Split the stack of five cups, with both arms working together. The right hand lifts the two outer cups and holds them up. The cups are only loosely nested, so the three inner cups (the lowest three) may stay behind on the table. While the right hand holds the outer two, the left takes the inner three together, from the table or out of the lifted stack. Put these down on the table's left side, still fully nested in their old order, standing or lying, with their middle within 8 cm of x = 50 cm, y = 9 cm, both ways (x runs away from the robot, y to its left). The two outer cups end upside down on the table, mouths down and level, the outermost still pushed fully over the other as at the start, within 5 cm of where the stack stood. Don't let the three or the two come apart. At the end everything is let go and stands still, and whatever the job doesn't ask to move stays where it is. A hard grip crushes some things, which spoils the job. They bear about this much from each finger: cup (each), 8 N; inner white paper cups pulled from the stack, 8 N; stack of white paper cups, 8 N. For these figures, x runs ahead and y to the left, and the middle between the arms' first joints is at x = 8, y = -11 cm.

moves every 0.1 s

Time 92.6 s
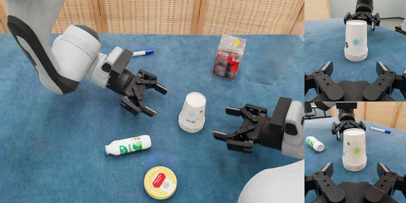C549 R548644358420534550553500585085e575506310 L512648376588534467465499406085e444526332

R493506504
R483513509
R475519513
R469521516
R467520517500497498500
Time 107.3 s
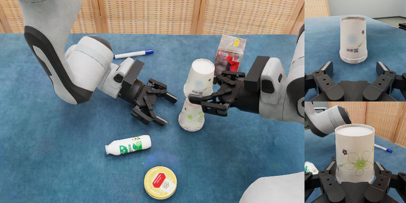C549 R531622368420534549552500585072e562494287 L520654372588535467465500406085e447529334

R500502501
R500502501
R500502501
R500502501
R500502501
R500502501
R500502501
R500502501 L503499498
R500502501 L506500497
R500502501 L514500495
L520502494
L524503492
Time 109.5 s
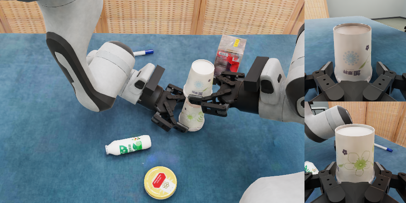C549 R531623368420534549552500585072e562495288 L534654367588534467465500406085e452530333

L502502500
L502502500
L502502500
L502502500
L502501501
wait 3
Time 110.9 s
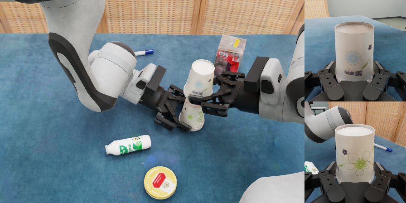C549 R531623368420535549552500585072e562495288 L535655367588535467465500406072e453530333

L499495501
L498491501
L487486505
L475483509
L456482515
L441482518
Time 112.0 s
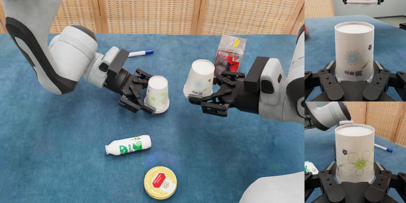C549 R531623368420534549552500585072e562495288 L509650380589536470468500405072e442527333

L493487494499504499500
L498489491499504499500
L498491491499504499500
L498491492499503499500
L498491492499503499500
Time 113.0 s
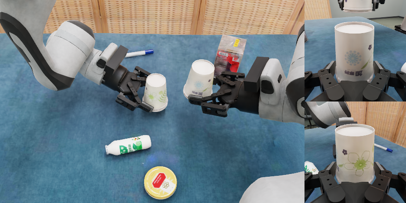C549 R531623368420534549552500585072e562495288 L508647378588535467465500406072e441526332

hold
hold
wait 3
L494501500
L488501500
R500503500 L472501498500497500500
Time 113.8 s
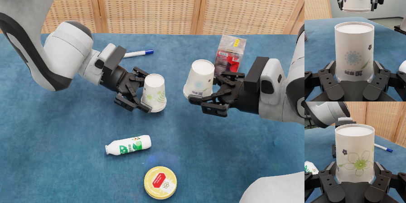C549 R531623368420534549552500585072e562495288 L507647378588535467465499406072e441525332

R500508500 L458500497500494500500
R499518500 L438499495501485499500
R499528500 L425498493501479499500
R499540501 L417496493502471499500
R500549503 L415495493502467499500
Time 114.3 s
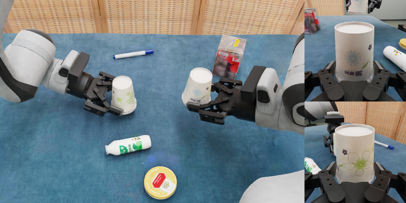C549 R530629367420534550553499585072e564497295 L482648376593535486486498401072e430521329

R501555506 L416494493502468500500
R501558507 L418494493502471500500
R501555508 L428500495503480500500
R501551508 L438505497503487500500
R502541508 L460513501503493500500
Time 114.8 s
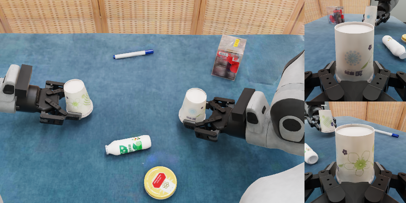C549 R530647366420535549552499585072e567507314 L452648373593535514515498401072e418516323

R502532508 L478521502502497500500
R502523508 L492523502
R501517508 L499524503
R501510507 L499519505
R501506506 L499514507
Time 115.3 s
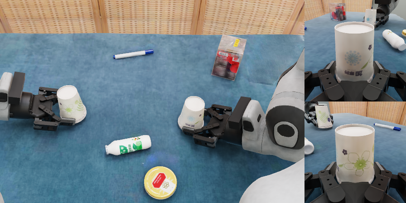C549 R531654367420535549552500585072e569514321 L449652372592535515517498401072e415519325

R501503506 L499510508
R501502506 L499508508
R500502505 L499507507
R500502504 L499507506
R499502503 L500506504
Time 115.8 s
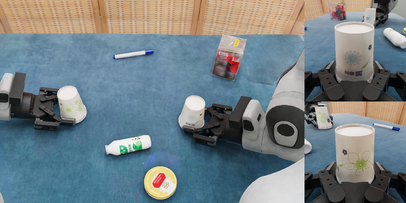C549 R531655368420534549552499585072e569515322 L449654373593534515516499401072e415520326

R499501501 L500504503
L500502502
hold
hold
hold
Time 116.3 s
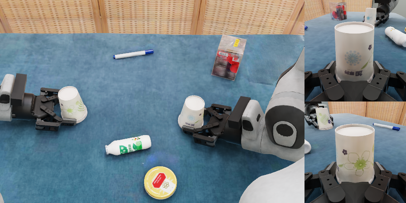C549 R531655368420534549552500585072e570515323 L449655374593534516517500401072e415521327

hold
hold
hold
hold
R500499500500500500513 L500499499500500500513
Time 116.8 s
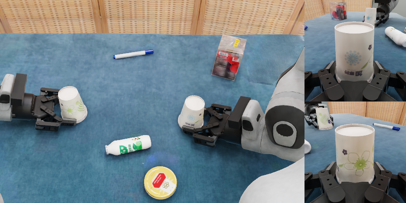C549 R531655368420534549552500585073e570515323 L449655374593534516517500401073e415521327

R500499500500500500513 L500499499500500500513
R503497497500500500511 L496497499500500500510
R507495495 L492494498
R515488490 L482488496
R523481484 L474481495
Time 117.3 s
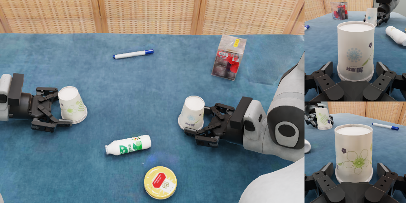C549 R533655368420534550553500585085e571515322 L446654374592535517518500402085e414521327

R532471477 L464471492
R538462473 L457464489
R536458473 L457462489
R532458475 L460463489
R521465480 L471471490497501499500
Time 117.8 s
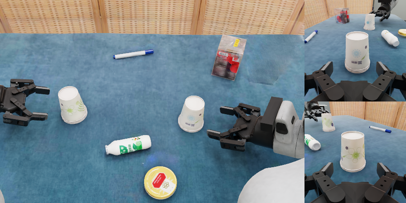C549 R547646360420534550553498585085e575508312 L431644372592534518518502402085e411516321

R513472484 L480478491497502500500
R505480489 L490487492497502500500
R500487492 L496492493497502499500
R498491493 L499495493497502499500
R498493494 L499497493497502499500
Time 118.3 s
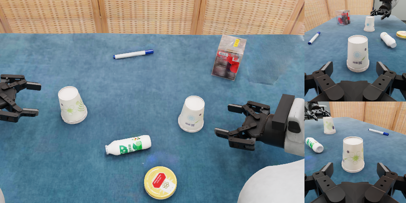C549 R549641358421534550553498585085e575504306 L428640372592535518518503402085e410513318

R498494494 L499497493497502499500
R499494495 L499497493497502499500
R499494496 L499497494498502499500
R500495497 L499497497
R499496499 L500497499
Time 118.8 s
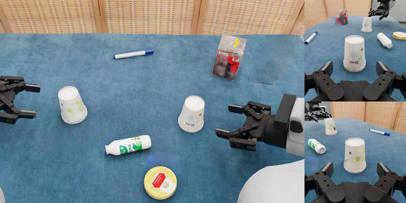C549 R549640357420534550553500585085e575503305 L428640370593534515516500401085e410513318

R499499499 L500498501
hold
R499502500
R499503500
R500502501
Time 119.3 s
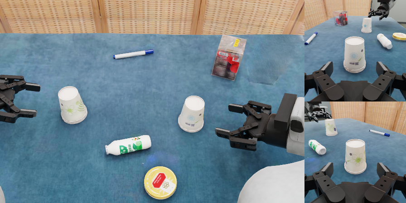C549 R549639357420534550553500585085e574503304 L428639370593534515516500401085e409513317

R500502501
R501502501
R501502501
R501502501
R501502501
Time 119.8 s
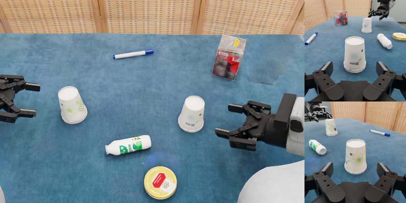C549 R549639357420534549552500585085e574503304 L428639370593534515516500401085e409513317

R501502501
R501502501
R501502501
R501502501
R501502501
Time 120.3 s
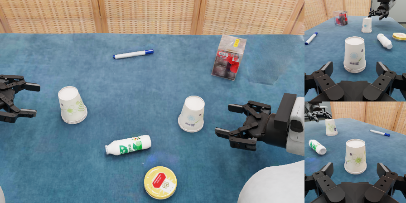C549 R549639357420534549552500585085e574503304 L428639370593534515516500401085e409513317

R501502501
R500502500
R500502500
R500502500
hold
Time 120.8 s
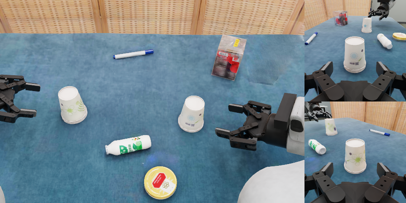C549 R549639357420534549552500585085e574503304 L428639370593534515516500401085e409513317

done
